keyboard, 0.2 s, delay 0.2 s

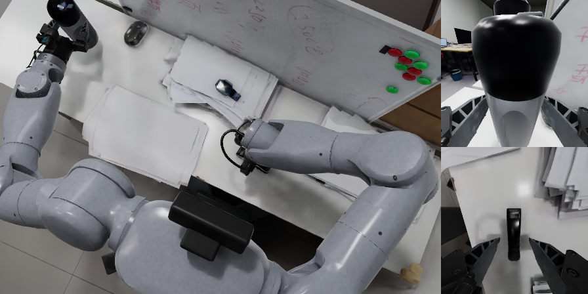R 102 1083 149, 0 100 0, 55 0 84, 52. L -428 985 537, 19 27 94, 98 0 -19, 74. Camera 1148, 0 99 16, 100 0 0

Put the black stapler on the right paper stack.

R> a1 f4 s1 x1 L> d8 r1 s12 e2 x13
